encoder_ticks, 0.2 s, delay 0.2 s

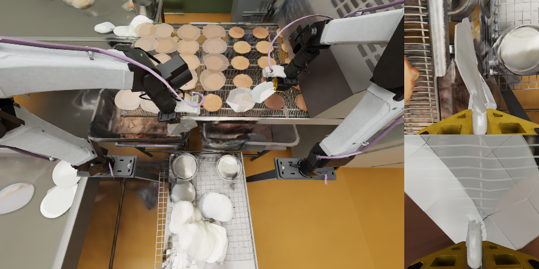R joints 5 113 76 -53 -8 -85, 352 -315 403, -1 14 -99, 100 0 -1, 8. L joints -54 94 63 -51 6 33, 170 109 448, 0 -17 -99, -100 -5 1, 8. Camera -78 11 926, 36 1 -93, 1 -100 0
2110,3331,2914,1443,1958,1084,8,1433,3114,2763,1466,2112,2423,8

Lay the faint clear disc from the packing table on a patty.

2108,3337,2916,1442,1959,1081,0,1580,3309,2946,1472,2153,2598,0
